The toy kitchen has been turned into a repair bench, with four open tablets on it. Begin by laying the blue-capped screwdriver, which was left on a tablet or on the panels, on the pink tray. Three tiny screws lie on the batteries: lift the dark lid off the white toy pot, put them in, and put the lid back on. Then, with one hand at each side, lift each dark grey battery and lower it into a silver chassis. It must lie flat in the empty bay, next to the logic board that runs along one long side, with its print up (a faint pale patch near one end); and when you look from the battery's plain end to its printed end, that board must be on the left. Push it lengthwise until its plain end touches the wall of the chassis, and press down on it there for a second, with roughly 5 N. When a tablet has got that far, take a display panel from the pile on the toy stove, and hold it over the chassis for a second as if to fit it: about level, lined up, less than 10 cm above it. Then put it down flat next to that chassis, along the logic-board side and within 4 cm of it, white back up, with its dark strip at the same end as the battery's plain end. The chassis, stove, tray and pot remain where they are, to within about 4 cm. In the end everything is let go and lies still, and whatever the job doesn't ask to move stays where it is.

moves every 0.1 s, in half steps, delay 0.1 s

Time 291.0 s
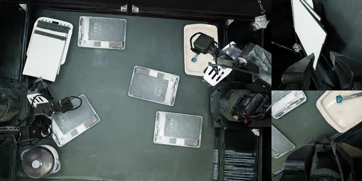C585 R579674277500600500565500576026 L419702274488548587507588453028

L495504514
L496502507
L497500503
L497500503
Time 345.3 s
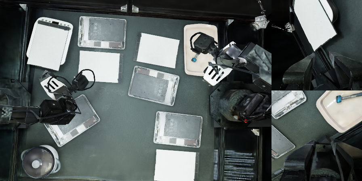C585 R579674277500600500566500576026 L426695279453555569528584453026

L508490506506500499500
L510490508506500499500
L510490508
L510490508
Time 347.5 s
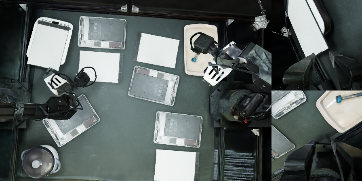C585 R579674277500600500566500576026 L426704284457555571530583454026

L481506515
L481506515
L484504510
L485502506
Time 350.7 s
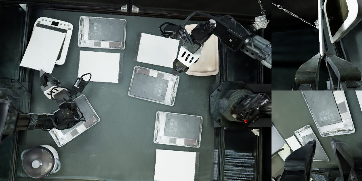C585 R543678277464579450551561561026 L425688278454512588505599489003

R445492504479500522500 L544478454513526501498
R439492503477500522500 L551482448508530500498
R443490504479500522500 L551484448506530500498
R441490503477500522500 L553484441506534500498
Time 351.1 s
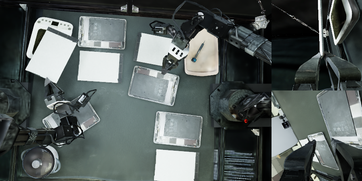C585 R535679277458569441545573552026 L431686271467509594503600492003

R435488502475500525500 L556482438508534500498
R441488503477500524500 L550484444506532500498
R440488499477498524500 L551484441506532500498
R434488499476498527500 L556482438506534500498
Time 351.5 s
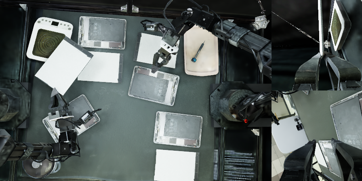C585 R525680278450553432536584540026 L438684262484506598501600494003

R439486497479498524500 L550482444506532499498
R437484496477498524500 L550482439506534499498
R431484497476496527500 L554482437508534498498
R439486495480496526500 L550482439506532499498
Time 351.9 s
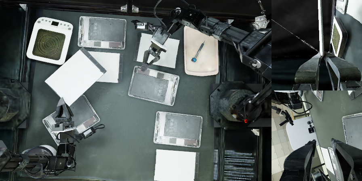C585 R514681278444534424524594524026 L448682251505503600499600497003

R437482496478498526500 L549482442506530499498
R437482498478498526500 L544482447506528499498
R439480497479498524500 L541484450505524497498
R457478495489498519500 L528488464503518497498
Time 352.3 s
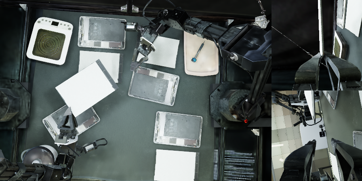C585 R505681279442518421515598512026 L454680245519501598499600499003

R464478497492498517500 L517492477501510498498
R467478498492498517500 L509494487
R468478498492498517500 L507494488
R474478494493498514500 L508494490
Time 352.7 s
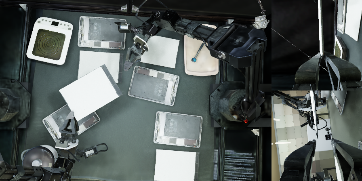C585 R500682279441510420510599505026 L455680243522501598499600500003

R476476496495498514500 L508494490
R478474495497498513500 L504494491
R480476495497498513500 L502496493
R480476495497498513500 L501498496
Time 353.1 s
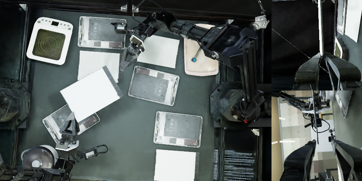C585 R497682279441504419506600501026 L456679242523500597500600500003

R482476494497498511500
R486474495501498510500
R491474496502498510500
R495476495502498508500
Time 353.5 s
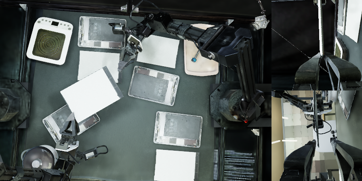C585 R496682279441502419504600499026 L456679242523500597500600500003

R494476493502498508500
R494476493502498508500
R494476493502498508500
R497478497501498506500
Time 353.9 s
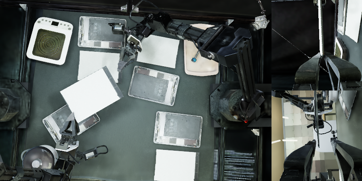C585 R495681278442501419503600499026 L456679242523500597500600500003

R498480499
R498484500
R498486500
R500490500
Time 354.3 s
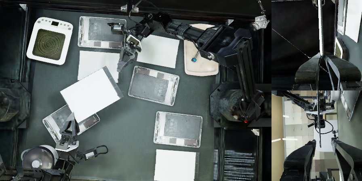C585 R495680278442500419502600499026 L456679242523500597500600500003

R500494500
hold
hold
hold
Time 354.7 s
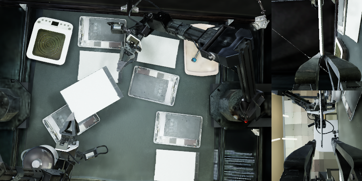C585 R495679278442500419501600499026 L456679242523500597500600500003

hold
R492500486502502500500
R485500475502504501500
R488502476
R489504474498502499496
R490506478
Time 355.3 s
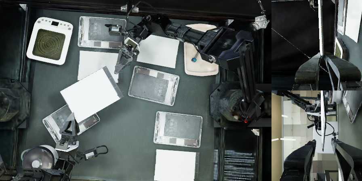C585 R492678275441500420499600501024 L456679242523500597500600500003

R490504478
R496506483500502498500
R496506485500502498495
R497506486500504498495
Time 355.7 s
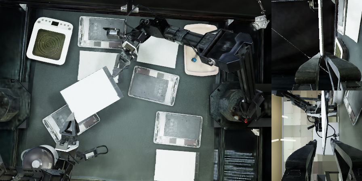C585 R490678272440500420499600501021 L456679242523500597500600500003

R496506485
R496506483
R494508485
R497508488
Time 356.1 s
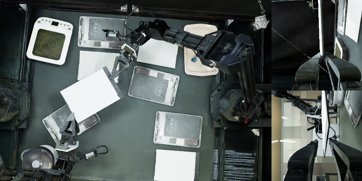C585 R489677270439501421499600501019 L456679242523500597500600500003

R500508492
R503508495
R503508497498502499481
R503508497498502499481
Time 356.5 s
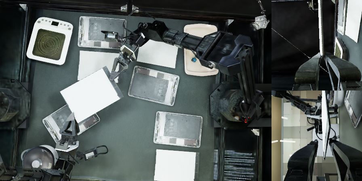C585 R488678269439500421499600501007 L456679242523500597500600500004

R505506497498502499493
R503504497
hold
hold
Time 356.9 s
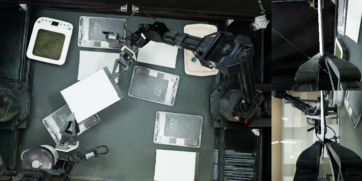C585 R489678269438500421499600500004 L456679241524500597500600500003

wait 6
L500500500500500500522
L500500500500500500522
L500498500500500500516
L502498501
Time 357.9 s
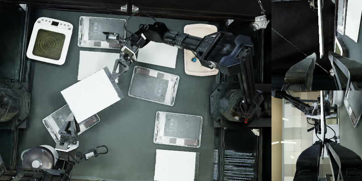C585 R489679269438500421500600500004 L455679242523500597500600500024

L502498501
L502498501
L502498500
L489500480
L477500460
L470478448496500501500
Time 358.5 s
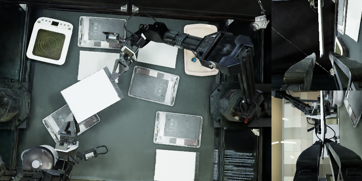C585 R489678269438500421500600500004 L454679239522500597500600500024

L470458446492502502500
L479434468486500502500
L488420487482500501500
L493420498482500501500
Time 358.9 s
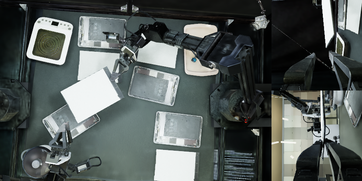C585 R489678269438500421500600500004 L450670233523506597497600495024

R487504489501498498497 L481424507478500502500
R474508478 L469428514474500503500
R468510471 L463438516474500503500
R455516462501498498497 L450454521472500505505
